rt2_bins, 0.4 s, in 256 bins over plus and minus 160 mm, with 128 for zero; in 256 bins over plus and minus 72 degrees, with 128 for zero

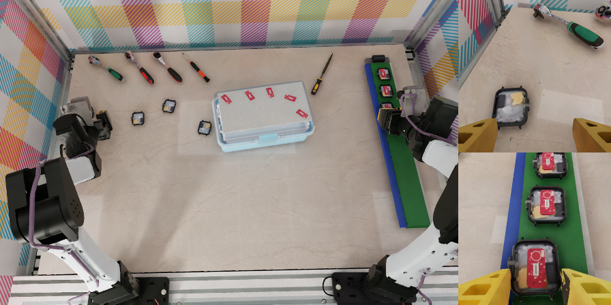R 468 -425 55, 78 7 -63, 6 -100 -3, 36. L 483 450 47, 86 18 -47, 21 -98 0, 55. Camera 28 38 902, 36 1 -93, -2 -100 -2

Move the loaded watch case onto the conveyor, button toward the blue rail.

0 128 128 128 128 128 128 255 133 136 125 128 128 129 101
